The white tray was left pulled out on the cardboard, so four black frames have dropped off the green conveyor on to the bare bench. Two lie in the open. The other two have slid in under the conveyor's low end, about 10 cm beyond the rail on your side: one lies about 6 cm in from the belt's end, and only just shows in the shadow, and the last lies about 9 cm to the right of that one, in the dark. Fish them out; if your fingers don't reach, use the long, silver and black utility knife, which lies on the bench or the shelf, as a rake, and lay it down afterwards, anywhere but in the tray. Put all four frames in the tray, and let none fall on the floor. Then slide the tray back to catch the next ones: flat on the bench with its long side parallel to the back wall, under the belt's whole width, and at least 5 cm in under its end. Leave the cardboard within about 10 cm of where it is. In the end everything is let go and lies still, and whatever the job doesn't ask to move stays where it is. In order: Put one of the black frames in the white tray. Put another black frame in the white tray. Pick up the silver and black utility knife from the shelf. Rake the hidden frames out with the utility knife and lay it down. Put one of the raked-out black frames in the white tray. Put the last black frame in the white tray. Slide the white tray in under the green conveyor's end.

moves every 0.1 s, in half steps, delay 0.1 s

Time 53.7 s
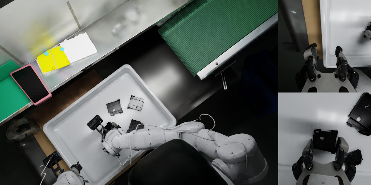C577 R458822276475594525571500570078e552762266 L420799232483596521578500562058e430735140

R500496500500498500525 L500508500502500501500
R505476496505500503520 L500514500503500502500
R510458492507500507500e521514478 L501516498505500503500e502494489
R529430499511498512500e548520480 L501520498506500506500e505494489
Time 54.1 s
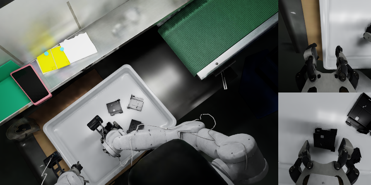C577 R458818276474593527571499571101e554763266 L420801232482596523578500562058e431735140

R548410502512498515500 L503524495504500505500
R569410534514494516500 L505522496505500503500
R580422557512490515500e596526452 L502520497504500505500
R589440580509492508500e595522446 L502518497502500504500
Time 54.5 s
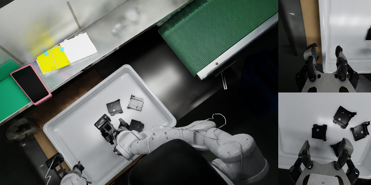C577 R468801280463586534567499574101e567765267 L420804232478594527578500562058e432735137

R595458578500498507500 L504516498503500502500
R593462596506494506500 L501514498e522514490
R593464601507492504500 L501512498503500502500e523516493
R593466601507492504500 L501510498
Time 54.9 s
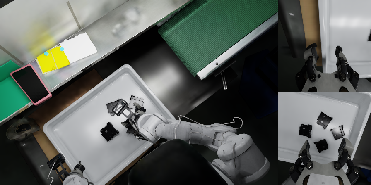C577 R486792296456584534562501578101e586766264 L420807233476592530578500562058e435737136

R592466602507492504500 L502510497
R593466603507492504500 L498508499501500503500
R593466603507494504500e596444532 L500506500
R594466602505494503500e591438528 L501506498e517510496
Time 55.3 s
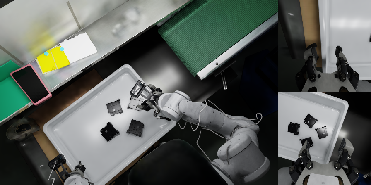C577 R503785316450580532556501583101e604759270 L420809232475592531578500562058e437738135

R596466603506492501500 L501506498502500501500e518510495
R585472591505496503500 L501506498
R573476579505498503500 L501504498
R551486553
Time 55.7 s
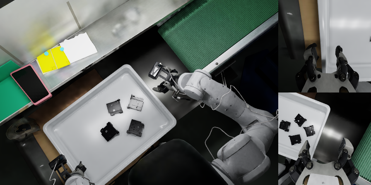C577 R520778334445577531551501586101e618749273 L420810232475591531578500562058e439740135

R538490538503498499500e524472508
R518494516e516480508
R511498509
hold
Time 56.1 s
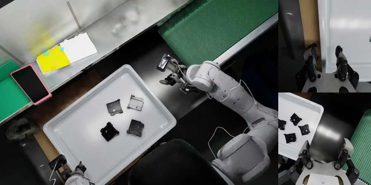C577 R526776340444577532550500587101e622745274 L420810232475591532578500562058e439740135

hold
L500500500502500501460
L500500500502500501460
L501500498500500500460
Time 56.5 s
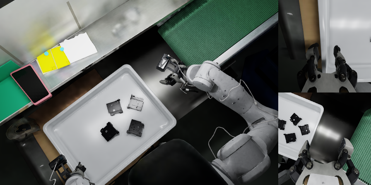C577 R526776340444577532550500587101e622745274 L420810232474591532578501562037e439740135

L502500501501500498472
L502500501501500498480
L502500501500500500480
L502500501500500500480
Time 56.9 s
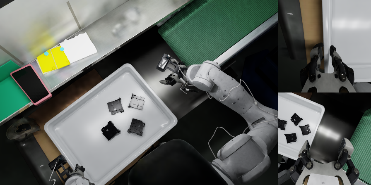C577 R526776340445577532550500587101e622745274 L420810232474591532578500563020e439740135

L511494512
L520488524
L532488546
L538490559
L546494569e516550564
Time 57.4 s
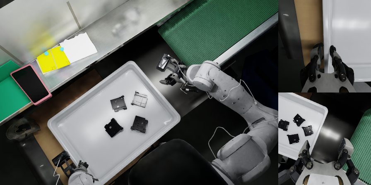C577 R526776340445577532549500587101e622744274 L425809238474591531578501563020e439743140

L550496574e524554571
L553498578
L550496578503498499490
L550496578
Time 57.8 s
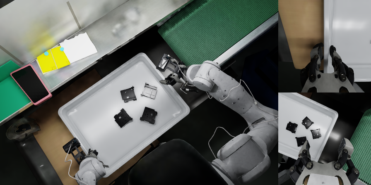C577 R526776340445577532549500587101e622744274 L436809251475592531578500563020e443753154

L550494578e536536582
L547494579e549536580
L550496578
L549498576
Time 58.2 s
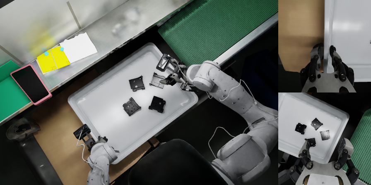C577 R526776340445577532549500587101e622744274 L446808266475592531578500563019e450759170

L549496576502498501490e563518577
L548496577e578516575
L552498575
L549498573
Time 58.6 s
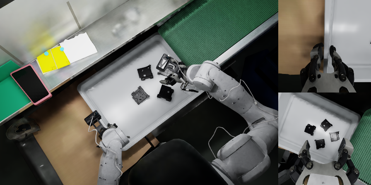C577 R526776340445577532549500587101e622744274 L457808281474591532577500563019e462762185

L548496575e570492572
L548496577501498503490e583488571
L553500573
L549500573
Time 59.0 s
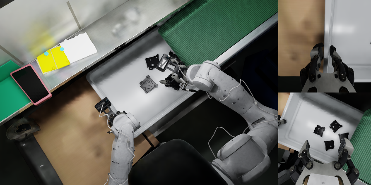C577 R526776340445577532549500587101e622744274 L468809296474591531577500564019e475760199

L548496575
L542500564e544464561
L534506555502498501490e539466550
Re500500500 L515506528e510480530
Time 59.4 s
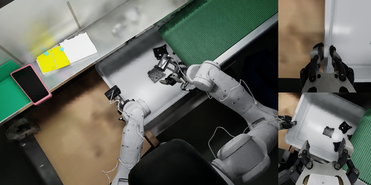C577 R526776340445577532549500587101e622744274 L478809310474591532577500564019e482754212

L504506517
Re500500500 L496504510e490492513
L503504511
L499504509
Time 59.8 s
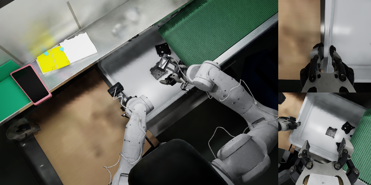C577 R526776340445577532549500587101e622744274 L481810313474591532576499565020e483752216

L496502502
L494502499
L494502499
L494502499
L494502499
L496502500
L497502498
L497502498
L497502498
L497500498500498500540
L497498498500498500540
